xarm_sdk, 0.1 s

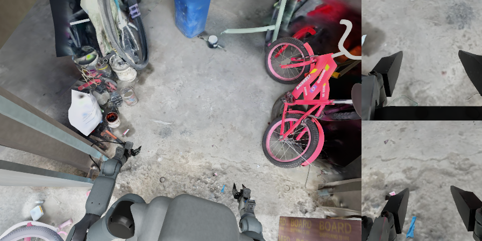R 274 -279 184, 71 13 -70, 13 -99 -5, 53. L 342 439 181, 68 -8 -73, -8 -100 3, 66. Camera 101 54 1454, 36 10 -93, 27 -96 0
right.set_servo_cartesian([274.1, -278.9, 184.2, -175.9, -45.7, 4.4])
right.set_gripper_position(442)
left.set_servo_cartesian([341.6, 439.3, 181.0, 177.3, -43.0, -2.5])
left.set_gripper_position(554)

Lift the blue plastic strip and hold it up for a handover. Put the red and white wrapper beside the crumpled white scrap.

right.set_servo_cartesian([267.2, -269.1, 168.2, -175.5, -44.0, 2.6])
right.set_gripper_position(407)
left.set_servo_cartesian([353.7, 460.7, 170.3, 177.4, -41.4, -0.9])
left.set_gripper_position(529)
